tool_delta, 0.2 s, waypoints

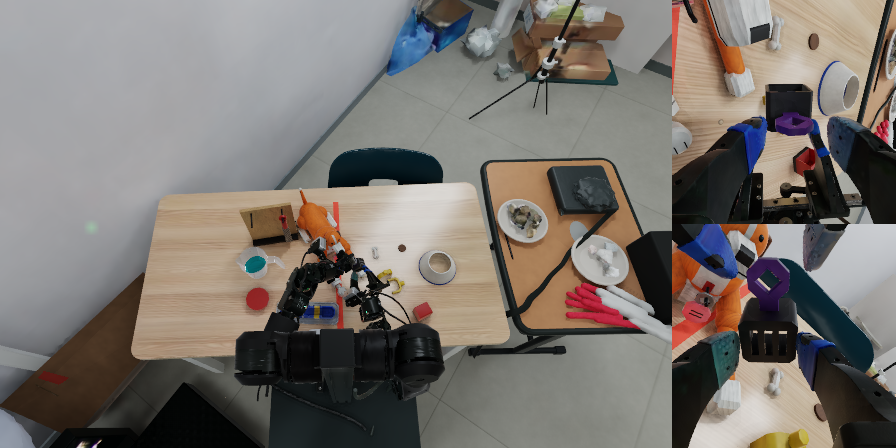R 55 1164 434, -26 1 96, 73 -65 21, 36. L 25 1132 444, 60 66 45, 66 -73 19, 39. Camera 1276, -1 89 46, 100 1 0

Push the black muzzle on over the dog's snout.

R500500499500500500464 L501499471500499500500
